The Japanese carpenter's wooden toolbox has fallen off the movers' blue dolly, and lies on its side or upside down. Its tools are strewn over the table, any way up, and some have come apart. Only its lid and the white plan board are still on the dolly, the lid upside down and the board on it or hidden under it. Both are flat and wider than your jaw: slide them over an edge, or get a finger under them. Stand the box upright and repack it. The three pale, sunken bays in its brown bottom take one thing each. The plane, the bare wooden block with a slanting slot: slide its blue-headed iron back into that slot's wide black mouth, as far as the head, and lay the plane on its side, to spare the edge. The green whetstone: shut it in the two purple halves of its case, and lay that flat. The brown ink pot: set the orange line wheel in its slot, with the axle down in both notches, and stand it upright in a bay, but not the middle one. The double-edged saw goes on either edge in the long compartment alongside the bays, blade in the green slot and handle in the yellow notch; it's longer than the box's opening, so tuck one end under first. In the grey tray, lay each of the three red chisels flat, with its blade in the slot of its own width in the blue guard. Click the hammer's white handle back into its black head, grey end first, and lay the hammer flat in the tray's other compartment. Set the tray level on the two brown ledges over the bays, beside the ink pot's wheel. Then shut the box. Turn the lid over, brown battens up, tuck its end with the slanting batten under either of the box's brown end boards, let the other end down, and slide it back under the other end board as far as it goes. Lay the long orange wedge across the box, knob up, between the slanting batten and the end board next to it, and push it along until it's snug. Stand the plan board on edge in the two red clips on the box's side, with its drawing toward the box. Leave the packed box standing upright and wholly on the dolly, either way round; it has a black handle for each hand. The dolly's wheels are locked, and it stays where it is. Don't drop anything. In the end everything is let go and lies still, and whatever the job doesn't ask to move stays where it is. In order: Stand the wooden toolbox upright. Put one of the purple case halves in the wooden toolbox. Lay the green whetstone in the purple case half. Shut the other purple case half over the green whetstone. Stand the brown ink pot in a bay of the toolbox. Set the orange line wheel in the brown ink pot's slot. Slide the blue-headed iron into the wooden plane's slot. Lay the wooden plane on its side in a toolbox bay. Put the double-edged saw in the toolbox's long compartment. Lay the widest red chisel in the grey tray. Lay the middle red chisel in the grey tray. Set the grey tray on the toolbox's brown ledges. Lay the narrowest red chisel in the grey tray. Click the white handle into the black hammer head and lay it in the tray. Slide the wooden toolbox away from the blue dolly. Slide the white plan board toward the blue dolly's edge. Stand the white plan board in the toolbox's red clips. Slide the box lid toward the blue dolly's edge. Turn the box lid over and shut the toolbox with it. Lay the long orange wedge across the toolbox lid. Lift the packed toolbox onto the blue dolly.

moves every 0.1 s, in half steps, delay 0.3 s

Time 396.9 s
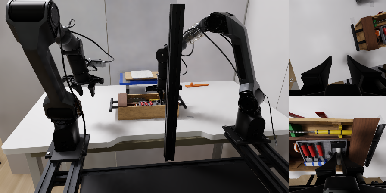C524 R517610472499600501599501514010 L436591456503594535599501487044

hold
hold
hold
hold
hold
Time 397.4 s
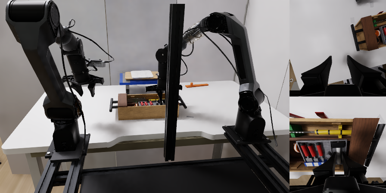C524 R517610472499600501599501513016 L436591456503594535599501487044

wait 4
R500496500
R500492500
R499486498
R499480498
R497470499
R498460501
R497446502
R497434502
R496448500
R496466500
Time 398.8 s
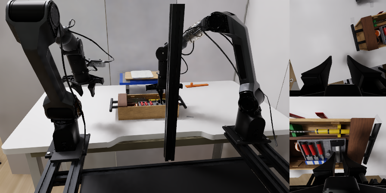C524 R518608472500600500599500513016 L436591456503594535599501487044

R495480499
R495484499
R495484499
R495484499
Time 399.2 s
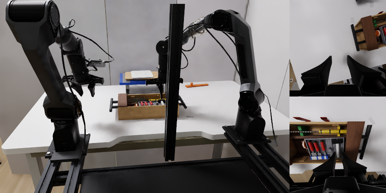C524 R518602472500600500599500512016 L436591456503594535599501487044

R496488500
R496492500
R498496501
hold
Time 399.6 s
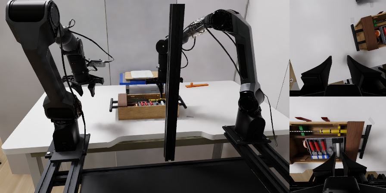C524 R517601472499600501599501513016 L436591456503594535599501487044

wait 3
R500500504498506501508
R498500508495512503508
R495500512492524507500
R493504516490532506500
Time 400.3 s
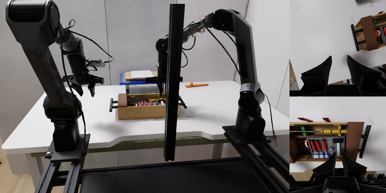C524 R517601472499600501599501512018 L436591456503594535599501487044

R492506518486540508500
R490508519484544509500
R490510519484546509500
R489510520484548509500
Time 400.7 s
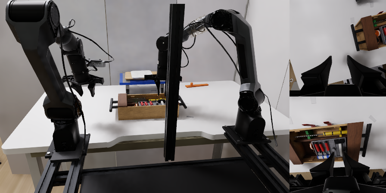C524 R515599474494600498600506500024 L436591456503594535599501487044

R488510519483548510500
R487508521483548510500
R487508521483548510500
R487508521483548510500
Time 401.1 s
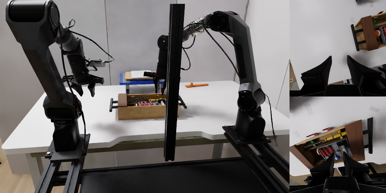C524 R513599477487599493596511474024 L436591456503594535599501487044

R487508521483548510500
R485508522483548510500
R485508525485548511500
R485508525485548511500
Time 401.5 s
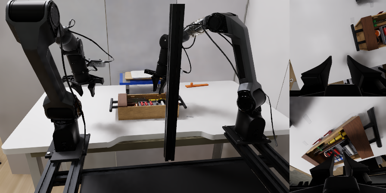C524 R511599480478597489585513449024 L436591456503594535599501487044

R484510528485548511500
R484510528485550511500
R484510528484550512500
R484508528485550513500
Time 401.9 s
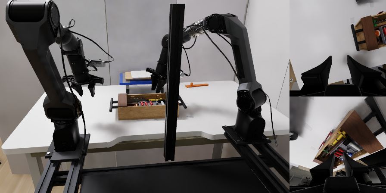C524 R509598482470595487568512428024 L436591456503594535599501487044

R486510527484550512500
R487512526485546511500
R494516517490534506500
R497518515489530504500
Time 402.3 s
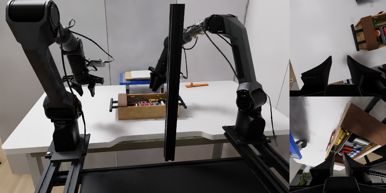C524 R505598486460591489546510412024 L436591456503594535599501487044

R496518514489532504500
R498518513489530504500
R498518513489530504500
R499518514489530504500
